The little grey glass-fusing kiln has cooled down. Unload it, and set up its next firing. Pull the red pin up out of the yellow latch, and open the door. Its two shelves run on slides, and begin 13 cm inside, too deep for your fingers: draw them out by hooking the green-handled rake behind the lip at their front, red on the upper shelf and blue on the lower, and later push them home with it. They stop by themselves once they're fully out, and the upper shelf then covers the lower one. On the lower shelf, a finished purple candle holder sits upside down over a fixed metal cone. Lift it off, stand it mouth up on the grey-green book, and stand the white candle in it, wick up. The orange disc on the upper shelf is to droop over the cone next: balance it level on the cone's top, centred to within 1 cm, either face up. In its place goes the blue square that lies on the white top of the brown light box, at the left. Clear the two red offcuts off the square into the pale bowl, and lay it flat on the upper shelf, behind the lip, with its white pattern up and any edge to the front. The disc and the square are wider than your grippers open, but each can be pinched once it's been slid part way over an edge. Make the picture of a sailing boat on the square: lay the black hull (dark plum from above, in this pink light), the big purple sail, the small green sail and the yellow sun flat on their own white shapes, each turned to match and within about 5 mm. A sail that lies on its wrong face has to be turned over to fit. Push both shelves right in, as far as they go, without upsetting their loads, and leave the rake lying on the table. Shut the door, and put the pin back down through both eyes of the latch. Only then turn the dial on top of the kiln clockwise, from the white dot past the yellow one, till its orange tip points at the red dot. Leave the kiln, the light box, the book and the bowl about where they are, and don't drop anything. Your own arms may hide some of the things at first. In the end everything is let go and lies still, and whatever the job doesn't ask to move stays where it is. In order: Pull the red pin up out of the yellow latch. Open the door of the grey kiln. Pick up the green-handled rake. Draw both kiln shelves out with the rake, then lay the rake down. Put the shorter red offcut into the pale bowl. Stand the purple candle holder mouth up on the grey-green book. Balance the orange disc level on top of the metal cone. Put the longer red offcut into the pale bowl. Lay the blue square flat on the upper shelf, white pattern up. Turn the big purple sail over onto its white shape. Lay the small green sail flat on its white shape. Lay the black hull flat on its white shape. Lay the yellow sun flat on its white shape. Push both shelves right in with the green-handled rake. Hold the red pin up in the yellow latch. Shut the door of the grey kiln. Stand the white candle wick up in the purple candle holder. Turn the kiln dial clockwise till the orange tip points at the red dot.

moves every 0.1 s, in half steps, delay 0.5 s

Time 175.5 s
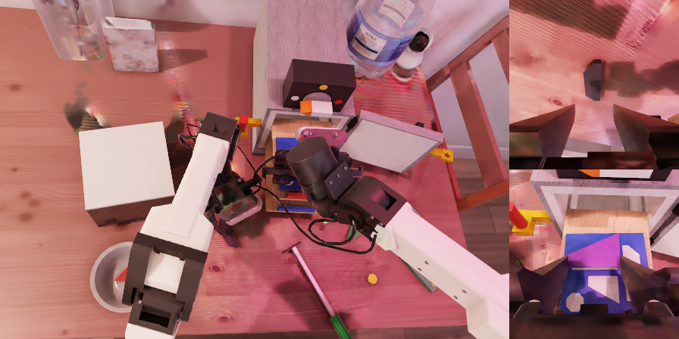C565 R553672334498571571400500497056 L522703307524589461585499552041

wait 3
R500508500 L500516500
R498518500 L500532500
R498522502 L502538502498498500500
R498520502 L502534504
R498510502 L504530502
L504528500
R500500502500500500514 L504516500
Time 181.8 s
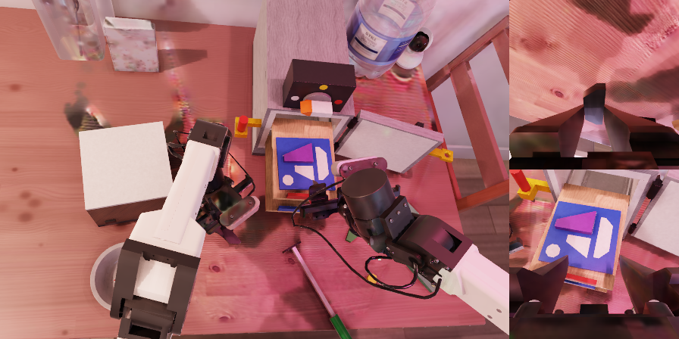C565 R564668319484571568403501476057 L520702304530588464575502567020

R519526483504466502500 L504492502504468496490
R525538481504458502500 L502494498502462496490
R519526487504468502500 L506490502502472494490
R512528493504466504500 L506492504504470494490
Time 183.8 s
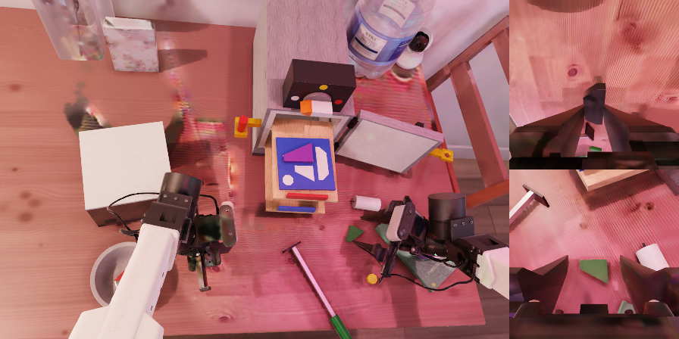C565 R590705309438573530458501409057 L515701296546589507481502598020

R494494498500496504500 L503518516508492496490
R494494498500496504500 L505514516508498498490
R494496496500496504500 L505510512506500498490
R494496496502496504500 L505500510506500498490
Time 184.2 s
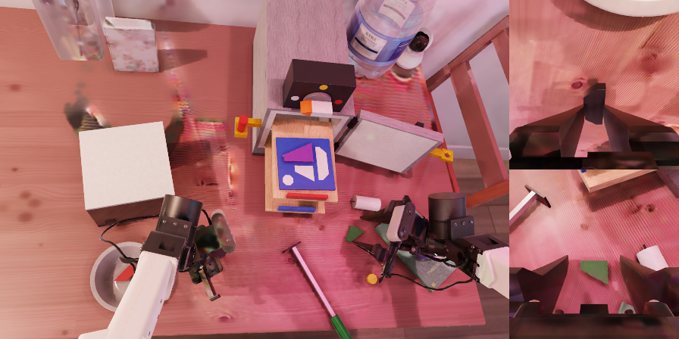C565 R590705308437572529459501409057 L514707294542589517458503591020

R494496496502496504500 L502500508506500498514
R494496498502496504500 L502500506504500498514
R494494500502496504500 L502498506504500500510
R494494500500496504500 L500498506
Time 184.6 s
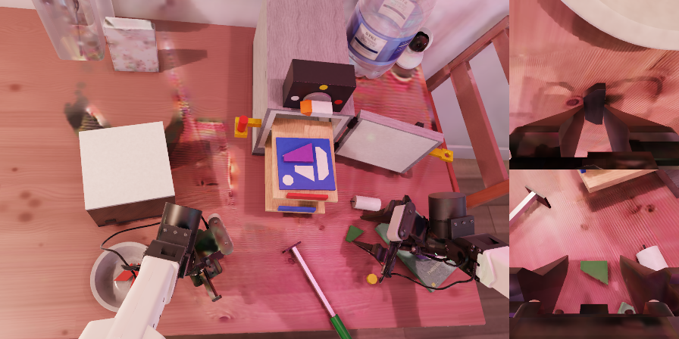C565 R590705309437572529459501409057 L514712295541589519454502589020

R494494498 L500498508
R494496496 L500498508
R494496496 L500498508
R494496496 L498482506
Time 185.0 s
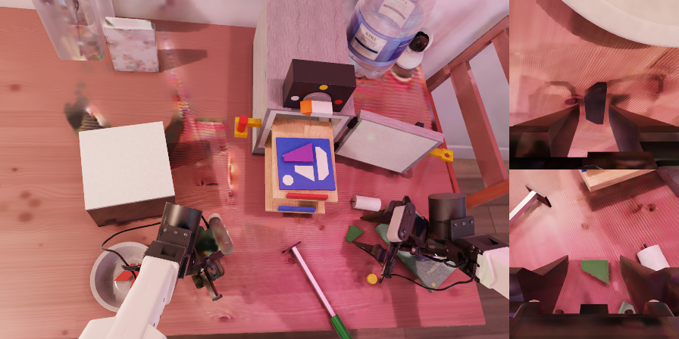C565 R590705308437572529459501409057 L514712295542588520454502589032

R494496496500496504500 L498470506
R494496498502496504500 L500462508
R494496496502496504500 L501474510506500498500
R494496498 L500478508
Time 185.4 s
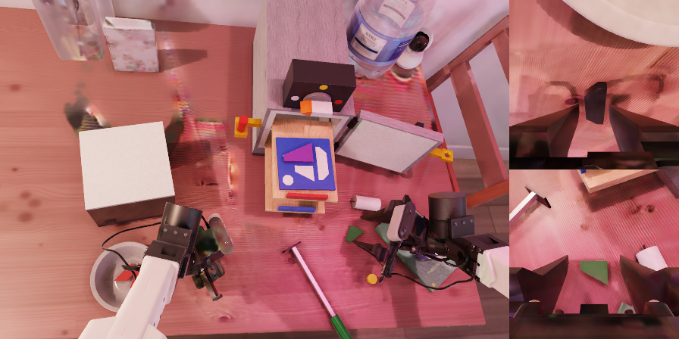C565 R590704309437572529459501409057 L514712295542588520454502589032

R494496498 L500478506506500498500
R494494500 L502474508506500498500
R494496498 L502476508506500498500
R494496498 L501476510506500498500
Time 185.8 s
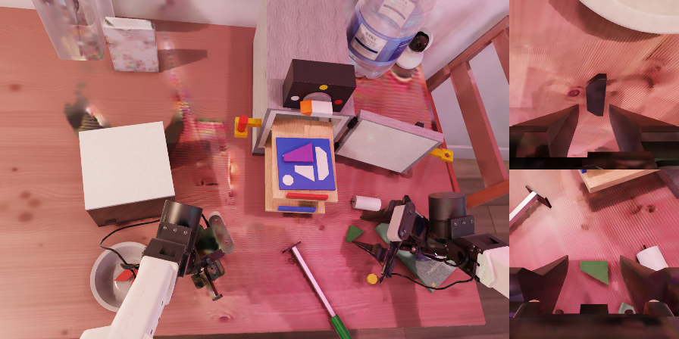C565 R590705308437572529459501409057 L514709294541589519454502589032

R494494500 L499476510506500498500
R494494500 L501478510506500498500
R494494500 L502484508506502498500
R494496498 L503490510506502498500
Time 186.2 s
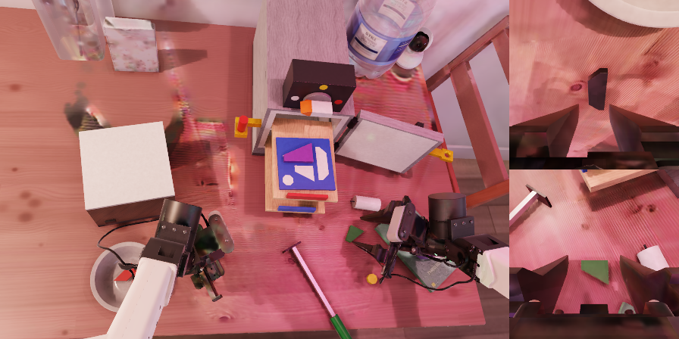C565 R590705308437572529459501409057 L513706294541589519454502589032

R494496498 L503492510506502498500
R496496498 L503490510508500498500
R496498498 L503492510506500498500
R496498498 L503492510506500498500
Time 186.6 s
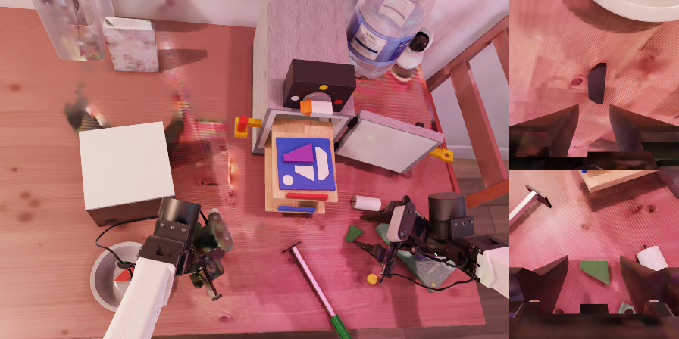C565 R590705308437572529459501409057 L513704294541589519453502588032

R496496500 L503494510506500498500
R496496500 L503492510506500498500
R496496500 L503492510506500498500
R496498498 L501492510506500498500
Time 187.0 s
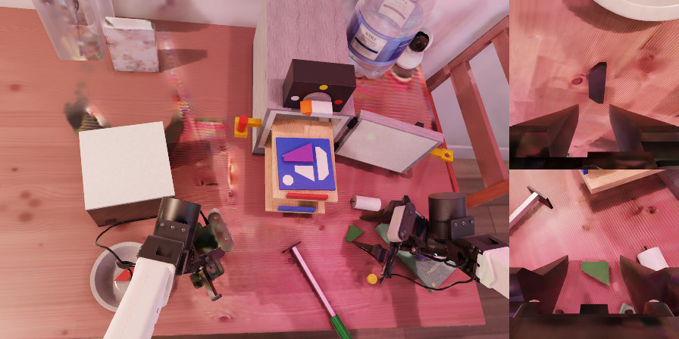C565 R590704308436572529459501409057 L513703294541589519454502589032

R496498498 L501492512506500498500
R496498498 L503492510506500498500
R496498500 L503492510506500498500
R500518500 L498490508511500491508
R502540498 L492490506513500485508
R500546500 L488484501517502477505
R496536506 L486480499522504471500
R496516508 L486480499524504471500
R496504504 L490480499522504473500
R498500502500500502492 L494480504519504477500
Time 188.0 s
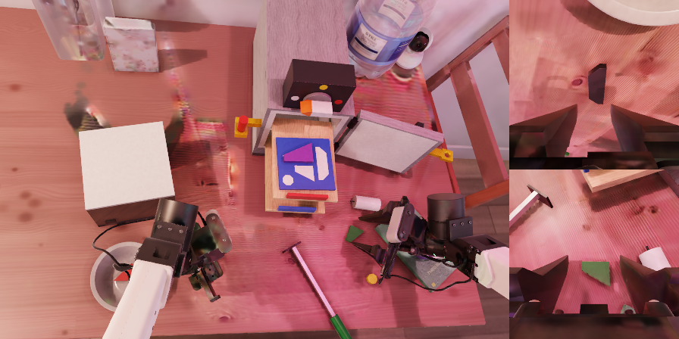C565 R590707308436571528460500408057 L512703293543588520453502588038

R498500500500500502492 L496480504517504481500
R498500500500500502484 L500484506515504489500
R498500500500500502484 L504486506510504493500
R498500498500500502484 L506488508508504496500
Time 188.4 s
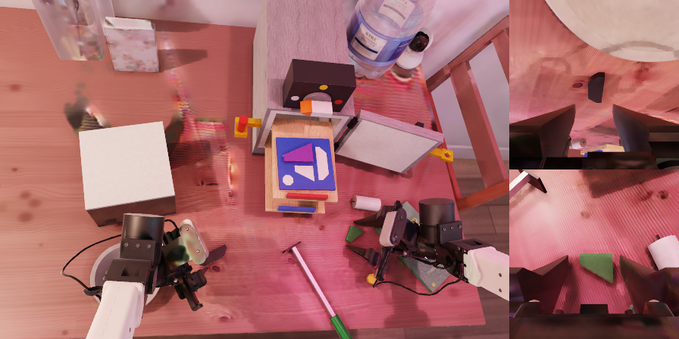C565 R590713308436571528460501408057 L507702291555579527452503588040

R498500498500500502484 L506490508508502496500
R500500498498500502484 L504490508508502498500
R500500498498500502492 L504490508508502496500
R500500498498500502492 L504490506506502496500
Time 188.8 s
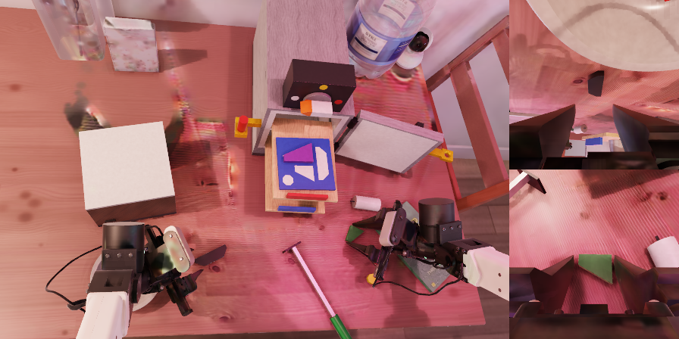C565 R590713309436571529460501408041 L506701290561573531453502588040

R500500498498500500492 L504490506506502498500
R500484498 L504492506506502498500
R500472498 L504492508508502498500
R500468500 L504490508508502498500
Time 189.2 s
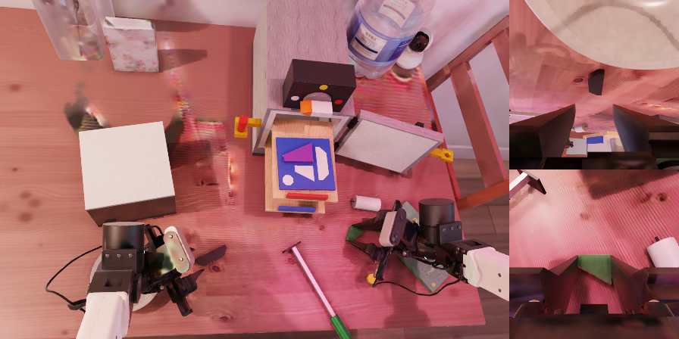C565 R589713309435571529460501408035 L506701290562572531454502589040

R500478498 L504490508508502498500
R500482496 L504492508506502498500
R500484496 L502492508506500498500
R500484498 L502490508506500498500
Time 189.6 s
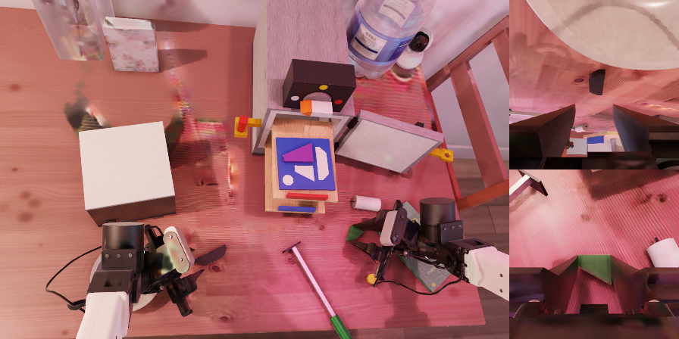C565 R589711309435571529460501408035 L506701290562572531454502589040

R500486498 L504490508506500498500
R500486498 L504490508506502498500
R500486498 L502490508506500498500
R500492500 L502490508508500498500
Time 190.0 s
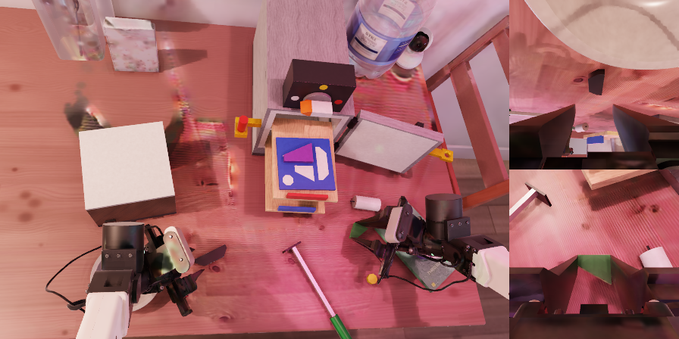C565 R589706309435571529461501408035 L506701290562572531454502589040

L502492508508502498500
L504492508506502498500
L504492508506502498500
L504490508506500498500
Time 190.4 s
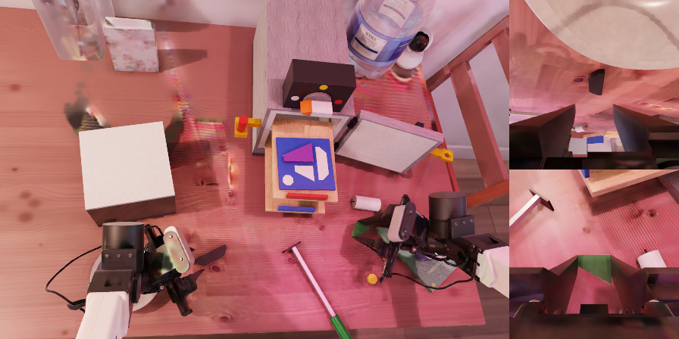C565 R589704308435571528461501408035 L506701290562572531454502589040

L504490508506500498500
L502490508506500498500
L502490508508500498500
L502490508508500498500
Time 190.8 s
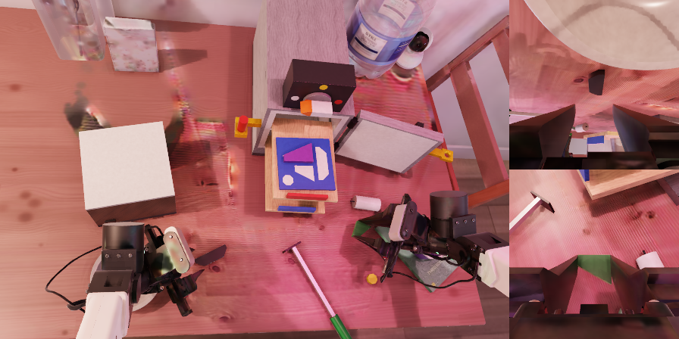C565 R589703309435571528461501408035 L506701290562572531454502589040

L504492508506502498500
L504492508506502498500
L502492508506500498500
L502490508506500498500
L504490508506502498500
L504490508506502498500
L502490508508500498500
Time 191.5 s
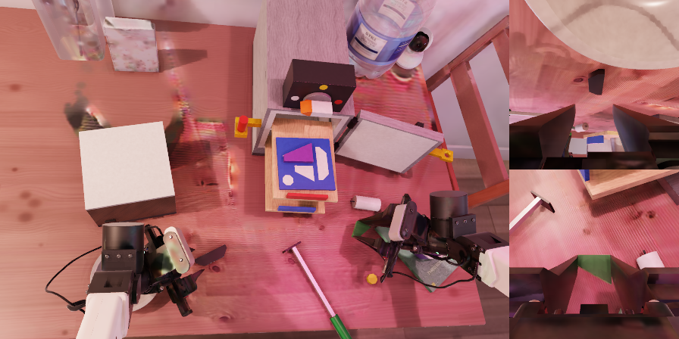C565 R589703308435571528461501408035 L506701290562572531454502589040

L502492508508500498500
L504490508506500498500
L504490508506502498500
L502492508506500498500
L502492508506500498500
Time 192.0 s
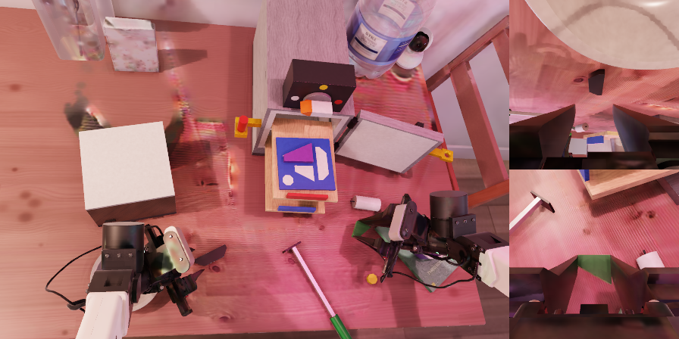C565 R589703308435571528460500408035 L506701290562572531454502589040

L502492508506502498500
R494474500500510502490 L517506515506500498500
R486450499500520502490 L533520524506500498500
R482430501500528502490 L535526526508500498500
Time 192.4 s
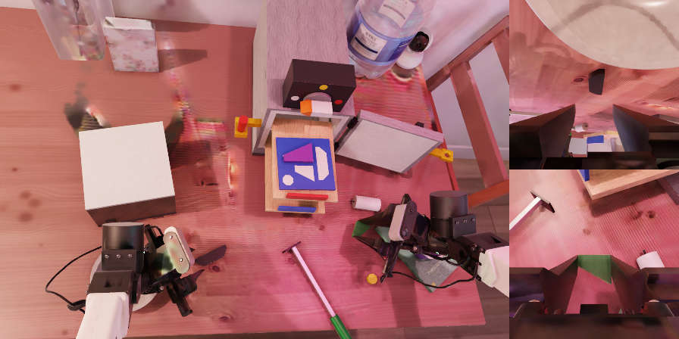C565 R589703308435571528460500408035 L506701290562572531454502589040

R482430501498532500490 L526522528508498498500
R488436503498532500490 L523518523508498498500
R488436503498532500490 L517514519508498498500
R488432501498534500490 L511514515506498498500
R488432503498532500490 L507514514506498498500
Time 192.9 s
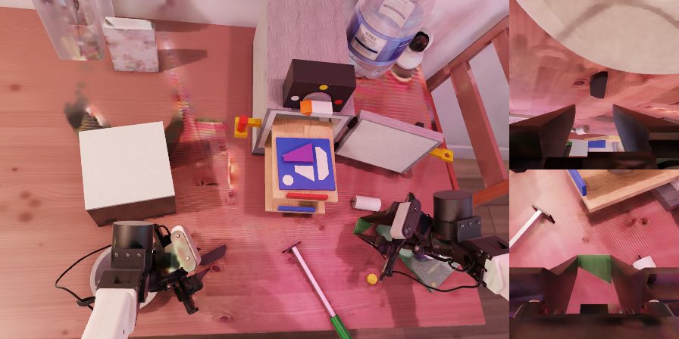C565 R588696308437570533454501411035 L510704291563572530454502589040

R486436507498536500490 L505504512506500500500
R481436509498538500490 L503496510508500500500
R488448507498532500490 L503492510508500498500
R481462517498534502490 L503492510506500498492
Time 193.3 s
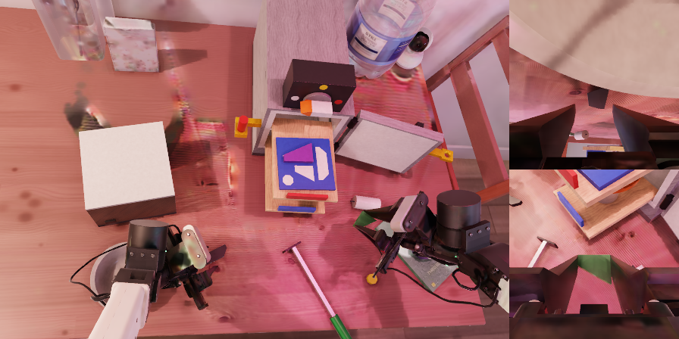C565 R584683308444570544439501421035 L513709294563571531454502589040

R472470528498542500490 L503492510506500498492
R458484542500546500490 L504492508506500498484
R455498550502548500490 L504492508506500498484
R457514554500548500490 L502492508506500498484
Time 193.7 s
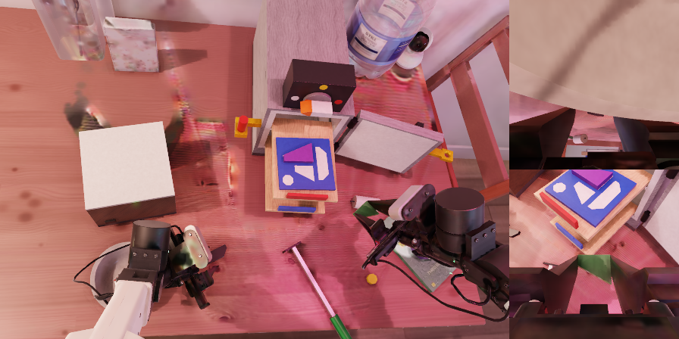C565 R579670309454570554424501434035 L514712294562572531454502589040

R457514556502546502490 L502492508506500498487
R472510540502534502490 L504492508506500498487
R472512540502534500490 L504492508506500498492
R463512546502538500490 L502492508506500498492
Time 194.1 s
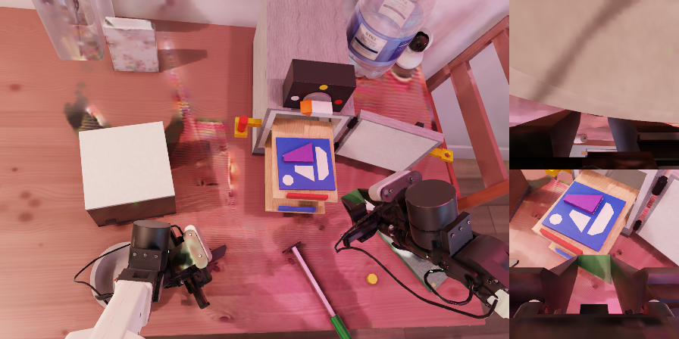C565 R573666313465571561413500450035 L514712294562572531453502588028

R476512535502528498490 L502492508506500498492
R485510525502524498490 L504492508
R484504529504524498490 L504492508
R491506522502518498490 L502476508
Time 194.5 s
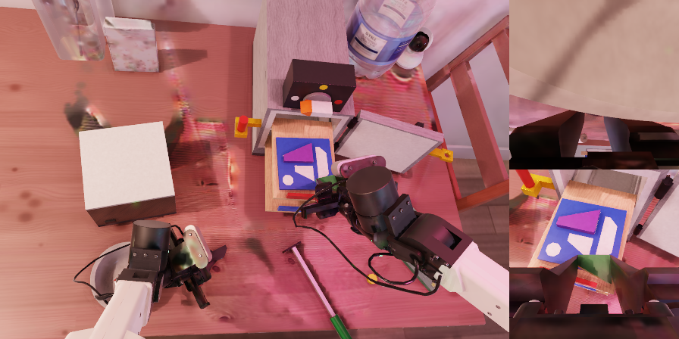C565 R563669322482571568403500475035 L514712294562572531453502588020

R504506508502508498490 L502462508
R506498502 L504458508506500498490
R506496504 L504466506
R506494506 L502472506
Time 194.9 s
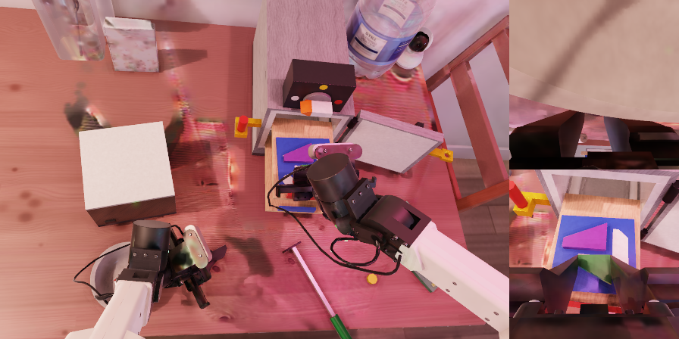C565 R556671329493571570400499491035 L514712294562572531453502588020

R506494506 L502474508
R506494506 L502474508
R506494506 L504474508
R506494506 L504474508506500498490
